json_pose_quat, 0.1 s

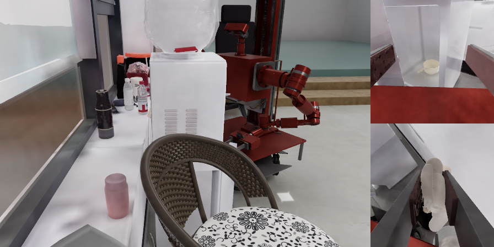R 466 -148 578, 40 17 -90, 36 -93 -1, 19. L 225 173 328, 99 4 -13, 4 -100 -1, 79. Camera 1178 1181 969, -53 -78 -34, -83 56 0
{"right": {"position": [0.466, -0.148, 0.578], "rotation": [0.047, -0.958, -0.176, -0.220], "gripper": 0.019}, "left": {"position": [0.225, 0.173, 0.328], "rotation": [0.019, -0.752, -0.013, -0.659], "gripper": 0.079}}

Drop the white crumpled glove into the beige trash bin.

{"right": {"position": [0.424, -0.155, 0.559], "rotation": [0.025, -0.969, -0.100, -0.225], "gripper": 0.000}, "left": {"position": [0.235, 0.147, 0.345], "rotation": [0.009, -0.749, -0.002, -0.662], "gripper": 0.059}}
